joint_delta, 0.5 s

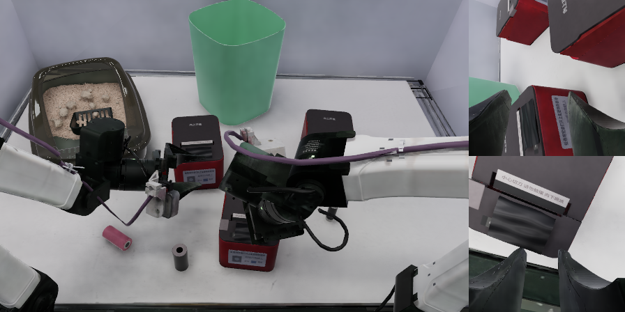R joints 71 77 56 -50 26 52, 133 -69 124, 51 13 -85, 25 -97 1, 30. L joints -25 83 23 37 55 79, 265 54 129, 15 -96 -22, -51 12 -85, 49. Camera -243 3 699, 69 -2 -72, -1 -100 2

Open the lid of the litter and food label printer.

R501492493509531509499 L443539403672443675510
